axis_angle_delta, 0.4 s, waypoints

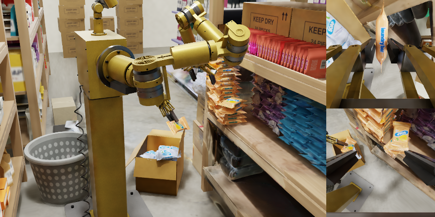R 404 -170 232, 48 30 -82, 54 -84 0, 90. L 411 189 -105, 35 -60 -72, 23 -69 68, 24. Camera -385 -1592 687, 35 87 -34, 93 -38 0

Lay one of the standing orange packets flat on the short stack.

right position: 0.1 -0.2 -0.1; rotation: 0.02 0.47 -0.88 0.3; gripper: 9.1
left position: 0.3 -1.2 0.4; rotation: -0.88 -0.11 0.46 0.9; gripper: 0.0
